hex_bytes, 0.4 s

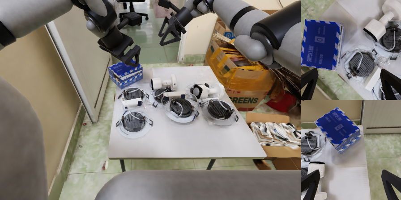R 47 263 605, -70 71 -4, -2 4 100, 89. L -83 273 464, 27 88 38, 74 6 -67, 88. Base. Camera 439, 0 72 69, 100 0 0

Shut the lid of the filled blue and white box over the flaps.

8008008008008008000028128257B280C80F80E002800800800
